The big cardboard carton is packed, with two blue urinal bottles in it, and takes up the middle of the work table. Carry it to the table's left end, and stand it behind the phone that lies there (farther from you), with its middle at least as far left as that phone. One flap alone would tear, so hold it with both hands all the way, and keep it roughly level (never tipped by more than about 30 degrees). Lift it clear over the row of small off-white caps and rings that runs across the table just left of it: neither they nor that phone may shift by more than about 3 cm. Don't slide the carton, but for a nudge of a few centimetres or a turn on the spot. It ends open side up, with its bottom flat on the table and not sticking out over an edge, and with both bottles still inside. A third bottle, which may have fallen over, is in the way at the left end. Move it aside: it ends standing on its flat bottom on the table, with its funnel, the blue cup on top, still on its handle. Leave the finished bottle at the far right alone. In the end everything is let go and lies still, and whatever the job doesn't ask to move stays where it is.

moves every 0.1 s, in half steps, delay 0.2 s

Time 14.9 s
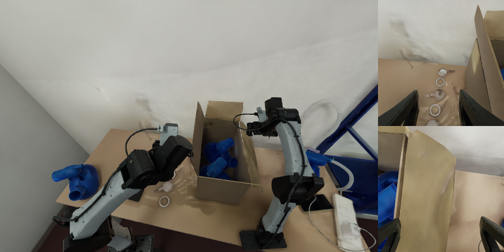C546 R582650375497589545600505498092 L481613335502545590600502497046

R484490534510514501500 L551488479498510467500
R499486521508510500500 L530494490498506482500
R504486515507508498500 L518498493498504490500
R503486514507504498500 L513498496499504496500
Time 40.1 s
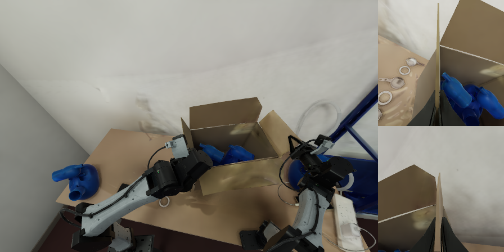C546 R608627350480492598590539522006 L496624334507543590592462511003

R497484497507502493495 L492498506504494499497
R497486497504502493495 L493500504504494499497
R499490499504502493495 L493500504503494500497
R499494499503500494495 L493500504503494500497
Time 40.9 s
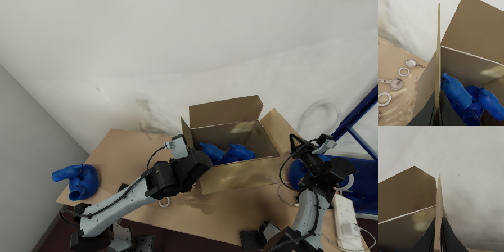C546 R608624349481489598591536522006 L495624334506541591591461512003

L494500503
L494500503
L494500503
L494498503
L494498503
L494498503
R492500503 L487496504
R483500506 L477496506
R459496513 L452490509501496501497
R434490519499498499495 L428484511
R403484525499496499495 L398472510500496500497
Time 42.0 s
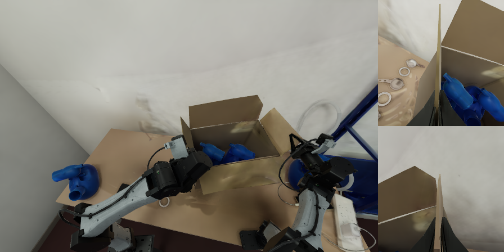C546 R607624350480489597591536522006 L494625335505541591591460513004

R387478527497496500495 L381466510
R377480531 L371466515500498500497
R373484533497498497495 L370470516
R375490534497498497495 L372476517500500500497
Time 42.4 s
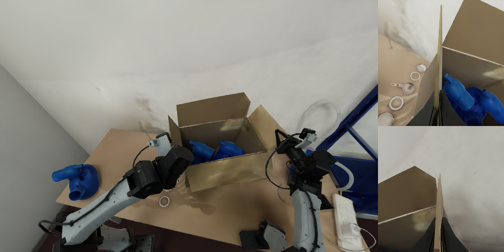C546 R590622355477490597590535525006 L479622337501542591590461517004

R377494534499498496495 L374480520
R377492537 L376478522504502499497
R378488543503498494495 L377476523507500498497
R379482541507498496495 L379470524511502500497
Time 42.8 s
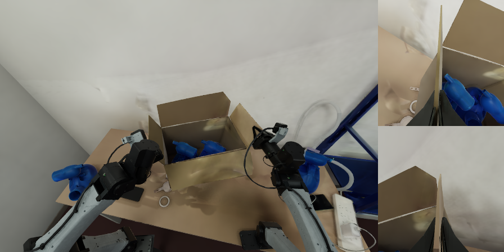C546 R567622361473494596589536527006 L456622339498546589590462522004

R380474540511500494495 L382464527514502500497
R382466538515500496495 L382456530518504501497
R383456540518500496495 L383446534523504503497
R386450540521502495495 L385442536527504501497
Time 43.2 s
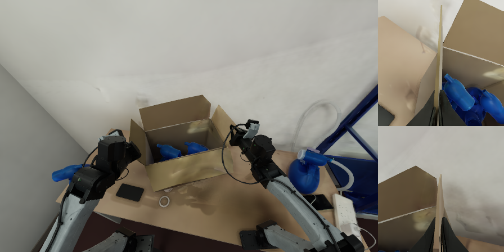C546 R543627368468501595588537529006 L433626341494552585588462529004

R385444538524502495495 L386438540528506502497
R386442537525502497495 L388436547531506502497
R387448541525504497495 L388436552530508504496
R393446541525504497495 L390428552531508505496
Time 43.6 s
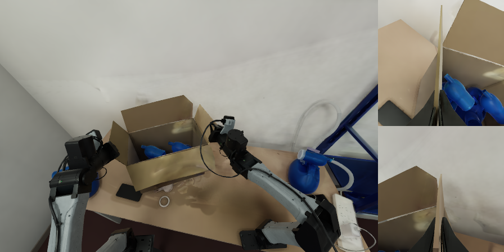C546 R520627374463503593587537533007 L411627341490555583586462535004

R392450540523504500495 L389426551533508507496
R393456535520502500495 L392424545533508509496
R396458533520502500495 L393422544534508511496
R403462531517502500495 L400422545533508512496
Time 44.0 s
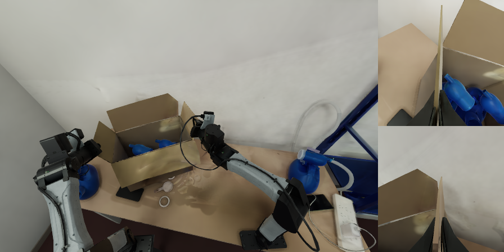C546 R499625381462501592587534536007 L392629345489556582583460538004

R408462528517502500495 L403422545533508512496
R417462525514502500495 L410422544534510514496
R418470524513500498495 L413430541533510512497
R424480521511500500495 L420438539531508514497
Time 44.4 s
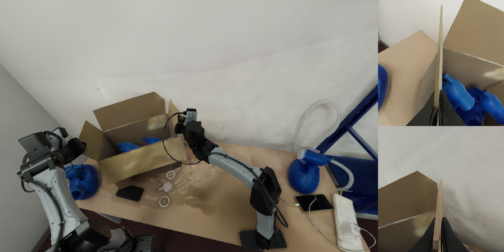C546 R480625387460498592586534538007 L374629348487556582582459540004

R431488519510500498495 L424442538531508517497
R438498518508500500495 L433452538530510515497
R441508515507500498495 L434460536530510515497
R449522512 L440472536527510515497
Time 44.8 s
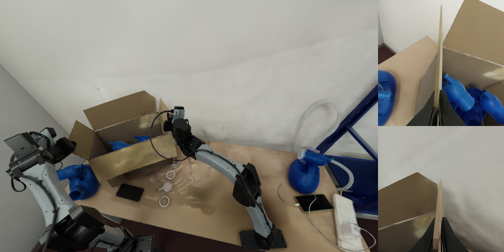C546 R467625391459496591585533540007 L361630350486554583581458541004

R453536511 L445482536524510515497
R463546509 L455496535523510514497
R468556508 L459510533521510512497
R472564506499498496495 L464524532520510511497
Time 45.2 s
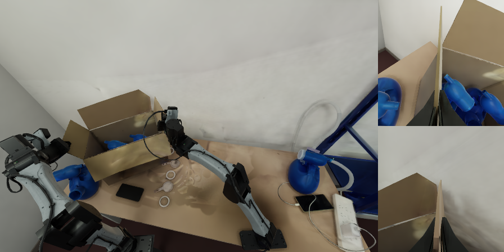C546 R459626393459492591585533541006 L354631351484551585581458541004

R473574507497498494495 L466536529516510510497
R476570507496496493495 L471532527511510508497
R479568507493496493495 L474530527509510508497
R482566507491496492495 L475528526504510507497
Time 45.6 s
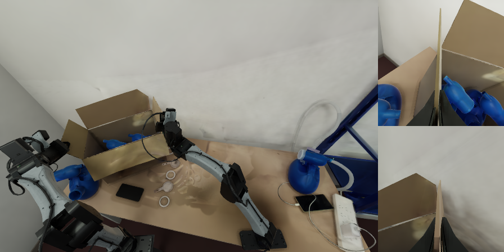C546 R457627394460489591585532541006 L352632352483545588582457538004

R483566506491496492495 L476528524504510507497
R483564506490496490495 L478528523503510506497
R483564506490496490495 L478528523503510506497
R483560506491496489495 L479526522503508506497
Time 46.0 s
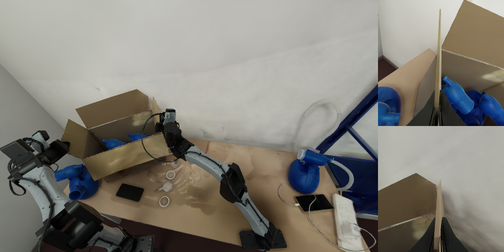C546 R457628394460488591585533541006 L352632352483544588582457537003

R485556504491496489495 L479526522503508506497
R485554504491496489495 L480526520501508504497
R485548504491496489495 L480526520503508503497
R486544503491496489495 L483526517501508501497
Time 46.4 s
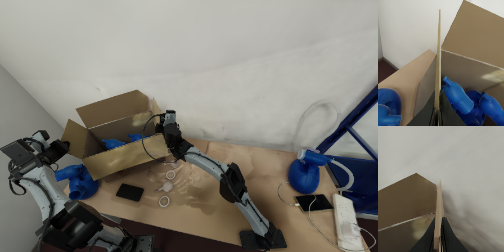C546 R457630394461487591585534541006 L351632353483543589583458536003

R486540503493496487495 L485526516501506501497
R489538503493496487495 L483526514
R489538503493496487495 L485526513
R489536503493496487495 L485526513
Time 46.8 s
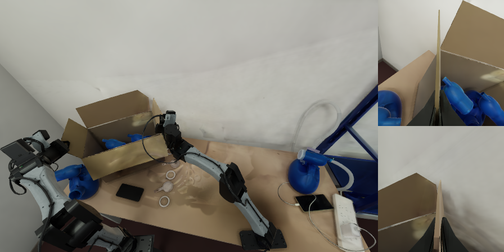C546 R457631394461487591584535541006 L351632353484542589584458535003

R487534502493496487495 L485526513
R489532500493496487495 L485526513
R490530502494496489495 L485526513
R490528502494496489495 L486526512
R492526500496498490495 L487526510
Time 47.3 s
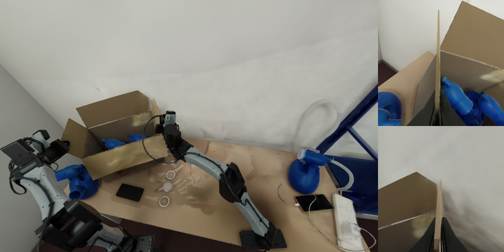C546 R456631394460488591584535541006 L351632354484542589584459535003

R492526500496498490495 L487526510
R493524502496498490495 L487526510
R493524502496498490495 L487526510
R493522502496498490495 L487526510
R493522502497498492495 L487526510
R493520502497498492495 L487526510
R494520500497498492495 L487526510
R494520500497498492495 L487526510
R496520501497498492495 L487526510
R496520501496498493495 L489526511
R496518501496500493495 L490526510
R496518501496500493495 L490524510
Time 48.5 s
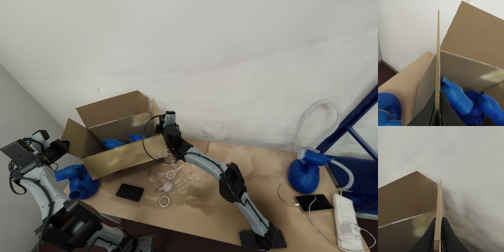C546 R456632394459489591584534542007 L350632354484541590584459534003

R496518501497500494495 L490524510
R496518501497500494495 L490524510
R496518501497500494495 L490524510
R496518501497500494495 L490526510
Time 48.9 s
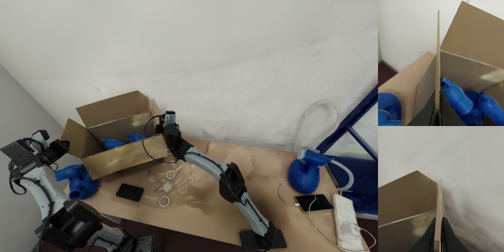C546 R456632394459489591584533542007 L350632354484541590584459534003

R499518501497500494495 L490524510
R499516501 L490526510
R499516501 L490524510
R499516501 L490524510
R500506500499500499495 L494510506500502500497
R501496499501502501495 L499496501501500501497
R501492501504500504495 L499492504506500503497
R501488501507500504495 L499490504507500504497
R501488504509500506495 L499488507509500506497
R501486504511502508495 L497486509511500505497
R501488504513502510495 L499488510513500507497
R501490504513502510495 L497490511513500507497
R504494504511502511495 L499492513510500507497
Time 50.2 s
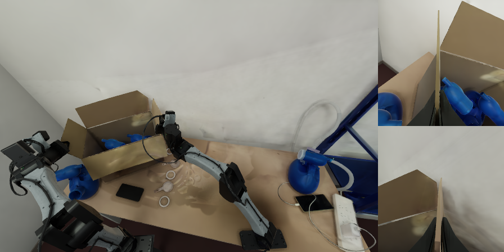C546 R456632394458489590584532543007 L350633353483540590584459535003

R506500503510504510495 L500494514509502506497
R506504503510504510494 L500498514509502506497
R507508504507504510494 L502502513507502504497
R509508506506504508494 L504504513506502503497
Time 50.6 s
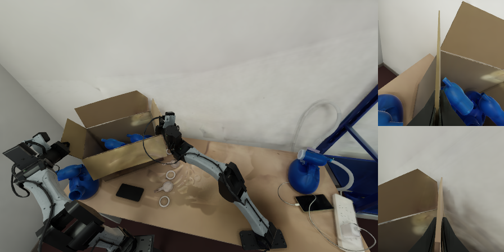C546 R455633394457486589584532545007 L350634353481538591585459534003

R509510506504504507494 L504506513506504503497
R509508506504504507494 L504504513
R509508506503506506494 L504504513
R510508507503506506494 L504504513
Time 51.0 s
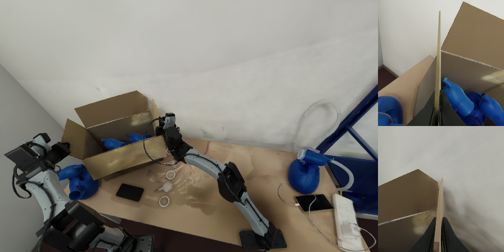C546 R455634394457484589583532546007 L349635353481536591585460534003

R509508506503506506494 L504504513
R509508506503506506494 L504504513
R510508507503506506494 L504504513
R510508507503506506494 L504504513
R509508506503506506494 L504504513
R509508506503506506494 L504504513
R509508506503506506494 L504504513
R509508506503506506494 L504504513
R509508506503506506494 L504504513
R510508507503506506494 L504504513
R507506504503506506524 L503504508501504501527
R506504503503506506524 L502502507501504501527
R518492484503508511518 L503488503503508500518
R549412464513518538500 L518468501506516494500
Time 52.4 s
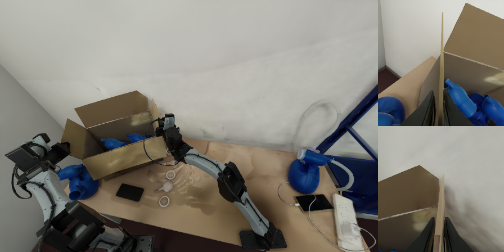C546 R453641394452491587584526548021 L347635353476537590584462538020

R574360438519524549500 L513448496506516494500
R582356418519524552500 L508428486507516493500
R618352428515526548500 L511414469510516496500
R652346447509528545500 L518404456511516497500
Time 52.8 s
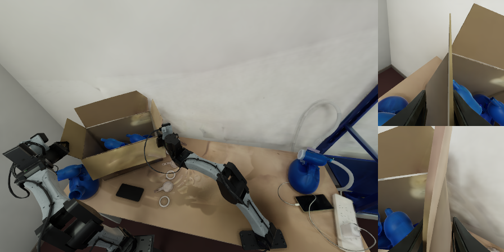C546 R452655386446504584583516553030 L344635353475539589584463540030

R681342469506532542500 L530414454511516497500
R689324483508532544500 L543432464510520496500
R668302499513532552500 L561458489511526491500
R636296507521532556500 L584470517513536487500
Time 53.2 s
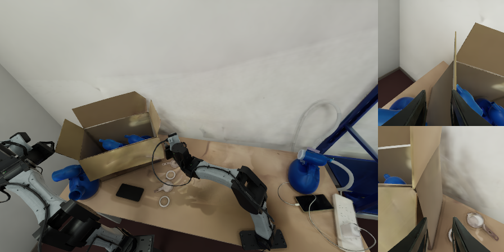C546 R466664372446522581584509554030 L337625344467539586582466547030

R589306514526530559500 L591466530515540487500
R560322516528530560500 L590464531515540487500
R547326523529532562500 L590464531517540488500
R547318526533534563500 L590462531517540488500
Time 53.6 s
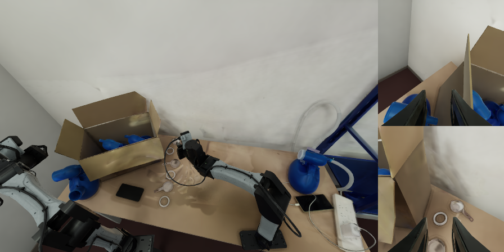C546 R481660370448530580585508552030 L334626340463540584580467551030

R547310529536534566500 L585458530517540491500
R546306530538534567500 L575456526518536493500
R544310529536534566500 L562458519518532496500
R540324531536532560500 L553470515515526496500
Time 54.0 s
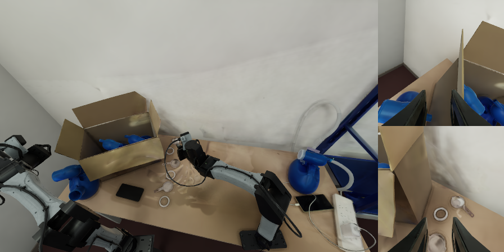C546 R481661369447532579585509553030 L338625342468541585581465547030

R532352528533528552500 L540480514511522494500
R522388524529522542500 L528492514508518494500
R514420520522518532500 L521496512506516494500
R509438514519512524500 L514500508506512494500
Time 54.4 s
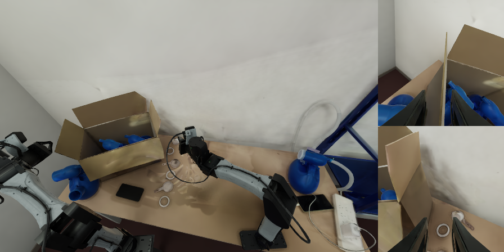C546 R484647371451519585587519546030 L343621342474537589584463540030

R504448510516508518500 L507502507504508496500
R500458506514502514500 L501504504
R497470503511500511500 L497506503
R496480501509498508500 L493506502
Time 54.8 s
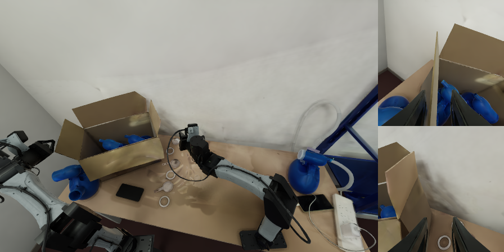C546 R486641373455511589588524541030 L346620343480535591585460534030

R496490501506498503500 L493508502
R496500499 L493508502
R496506499 L493508502
R497510500 L493508502
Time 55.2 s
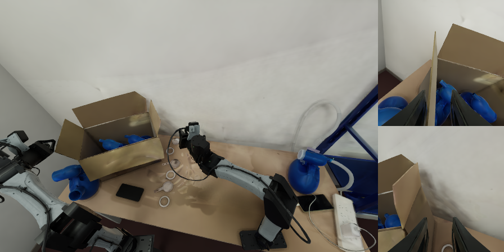C546 R486637373455504589587526542030 L346620344481535592585460533030

R497510500 L493508502
R497510500 L494510500
R497510500 L496508499
R497510500 L499504499
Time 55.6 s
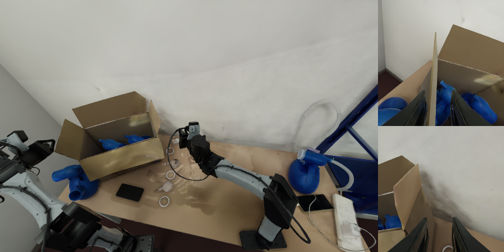C546 R486637373455504589587527542030 L346620344481535592585460533030

R497510500
R497510500
R499510501
R489526506494496492500
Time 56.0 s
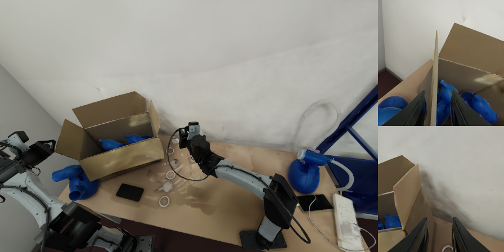C546 R486637373455504589587526542030 L345621344481535592585459533030

R482544513493492485500
R464590526487482468514
R450624535482474455514
R442654533478464445518
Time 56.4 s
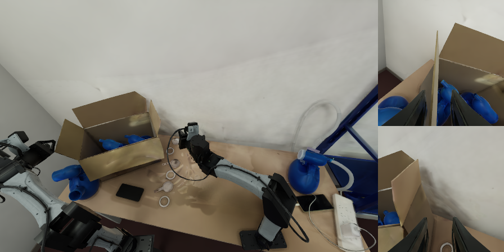C546 R485640374453507588587523544033 L345621344480535591585460534030

R444670526475458442511
R449672515471454447516
R456668508470452451511
R453654511471452458514
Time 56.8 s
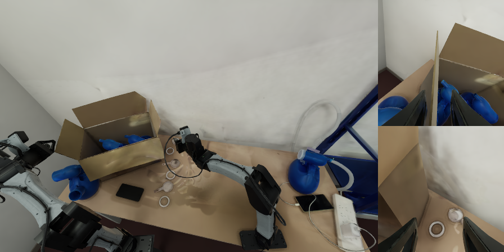C546 R478664380446531578583507555056 L345621344480535591585460534030

R449642518471454464508
R448622522476460471509
R452608520478466476505
R466582509483476483505
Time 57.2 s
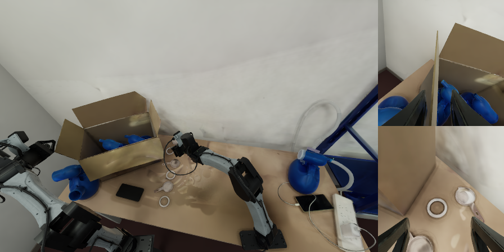C546 R471688385440553560570499571073 L345621344480535591585460534030

R477560500486482489500
R490536493489488492500
R494518494493492496500
R497510494496496499500
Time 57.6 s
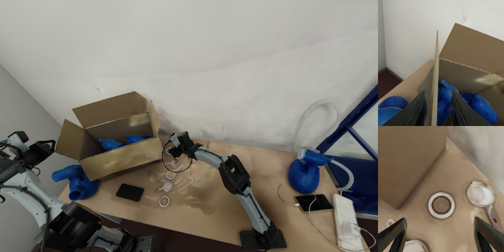C546 R466700388438562548561500579078 L345621344480535591585460534030

R497510497
R497512497
R499512499
R499510499
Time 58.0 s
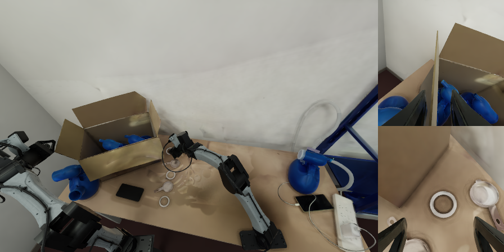C546 R466700388437563546560500580078 L345621344480535591585460534030

R499508499
hold
hold
hold
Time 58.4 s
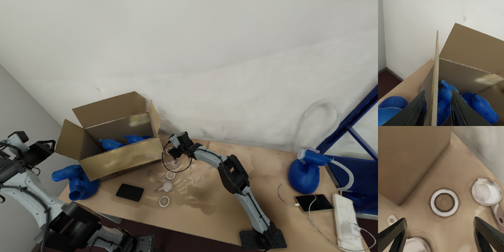C546 R466702388437564545559501581078 L345621344480535591585460534030

hold
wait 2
R496506504
R493510510500496500500
R485526519500492500500
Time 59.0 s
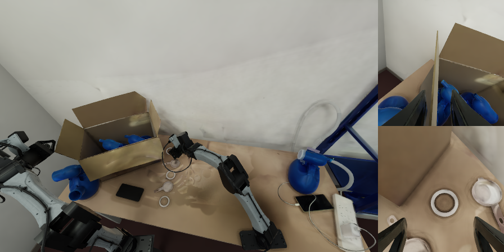C546 R466701388437563545559501581078 L345621344480535591585460534030

R481540526500488500500
R478552529500484500500
R478556529499482499500
R483544520499484499500
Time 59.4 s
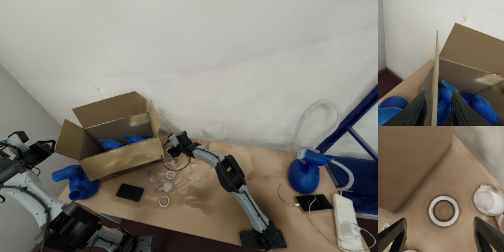C546 R462704392435562544557501582078 L345621344480535591585460534030

R486530512499486499500
R494512500499490499500
R496502496500494500500
R500500494
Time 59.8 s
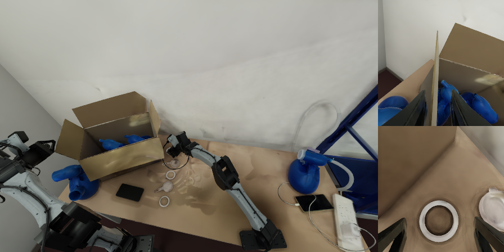C546 R460712396432562539551502586078 L345621344480535591585460534030

R501502496
hold
hold
hold
hold
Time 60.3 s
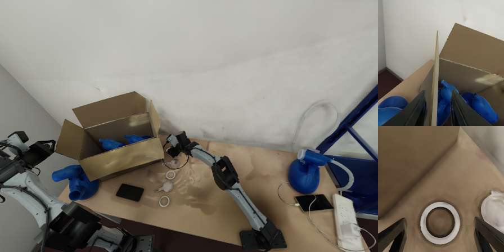C546 R459712396431562538550502587078 L345621344480535591585460534030

hold
R500496500
R499492501
R499490501
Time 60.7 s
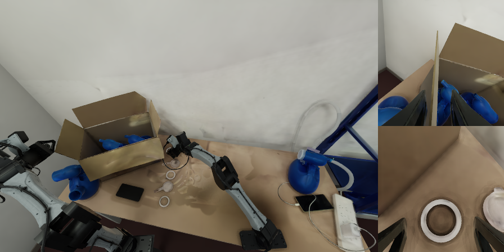C546 R460713395432563537549502587078 L345621344480535591585460534030

R499490501
R497494503
R496498504
R490510507
R486522509
R483534512503500500495
R482552510499500499495
R483552506
R487544502
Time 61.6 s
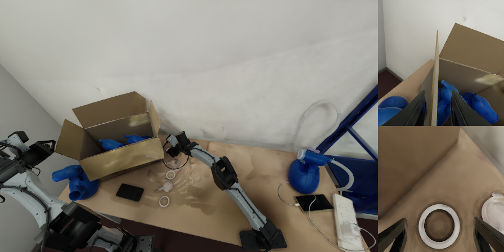C546 R458713397431561538549501587075 L345621344480535591585460534030

R493530496
R493520496
R494516497499500499477
R494518497499500499477
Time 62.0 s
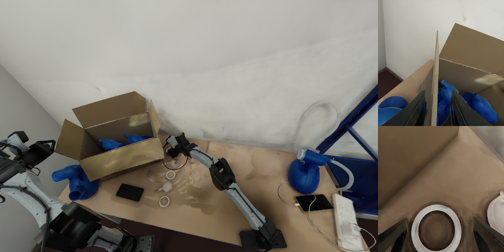C546 R457718398431561538549502587074 L345621344480535591585460534030

R496520496497500497488
R494520494
R497520497
R500518497
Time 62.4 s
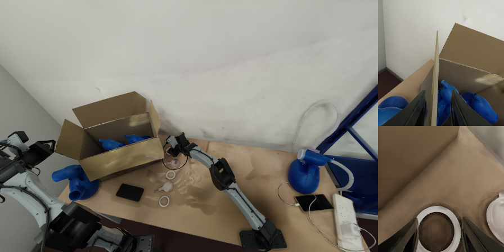C546 R457717398431561538549501587052 L345621344480535591585460534030

R500512497
R501512496
R501510496
R501510496
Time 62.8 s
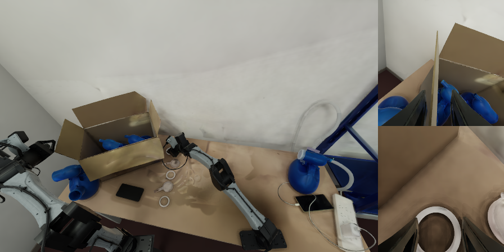C546 R457718399431561538549501587052 L345621344480535591585460534030

R501510496
R501510496
R501510496
R501510496
R501510496
R501510496
R501510496
R501510496
R501510496
R501508496
R501508496
R501508496
R501508496
R501506496
R500504494499500499510
R500500494499500499510
R501498493499500499515
R501494490497500497509
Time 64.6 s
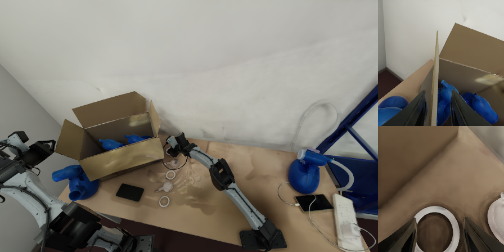C546 R457718399431561539550501587058 L345621344480535591585460534030

R501500487497500497507
R500506486
R500514486496498496500
R498522484496498496500
